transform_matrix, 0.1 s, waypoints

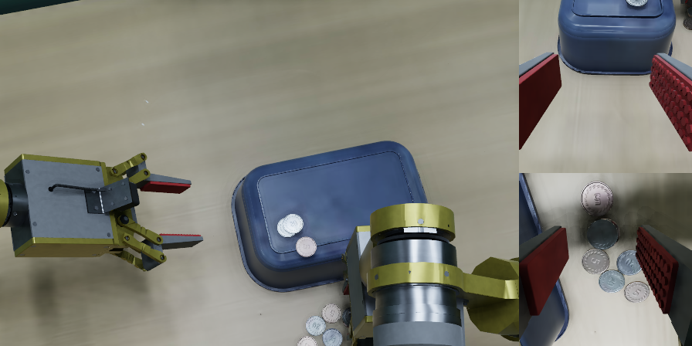R 325 -87 37, 0 1 -100, -98 17 0, 46. L 466 82 103, 0 -75 -66, -100 0 0, 57. Camera 187 62 952, 34 -8 -94, -23 -97 0
right matrix: -0.174 -0.985 0.001 0.325 -0.985 0.174 0.006 -0.087 -0.006 0.000 -1.000 0.037; gripper: 0.046
left matrix: -0.004 -1.000 0.000 0.466 -0.663 0.002 -0.749 0.082 0.749 -0.003 -0.663 0.103; gripper: 0.057

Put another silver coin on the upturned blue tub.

right matrix: -0.172 -0.985 0.004 0.324 -0.985 0.172 0.003 -0.088 -0.003 -0.003 -1.000 0.026; gripper: 0.034
left matrix: 0.010 -1.000 -0.007 0.464 -0.661 -0.001 -0.750 0.083 0.750 0.012 -0.661 0.099; gripper: 0.056
